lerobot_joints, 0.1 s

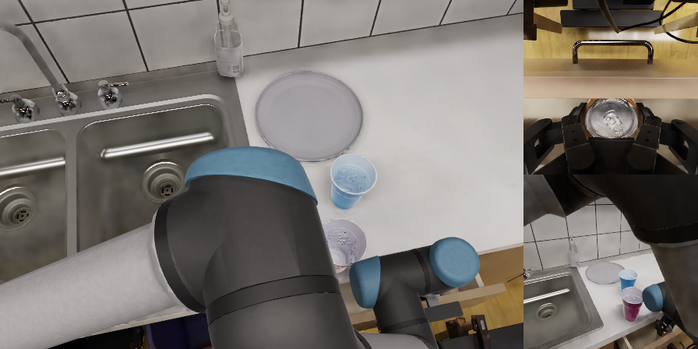R joints -180 -26 83 -147 -86 90, 693 152 -69, -1 7 -100, -100 0 1, 54. Camera 357 -4 890, 9 46 -88, 98 -20 0
{"j1.pos": -179.8, "j2.pos": -25.7, "j3.pos": 82.7, "j4.pos": -146.8, "j5.pos": -86.2, "j6.pos": 90.2, "grip.pos": 64}

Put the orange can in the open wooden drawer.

{"j1.pos": -179.7, "j2.pos": -25.3, "j3.pos": 82.5, "j4.pos": -147.1, "j5.pos": -86.2, "j6.pos": 90.2, "grip.pos": 17}
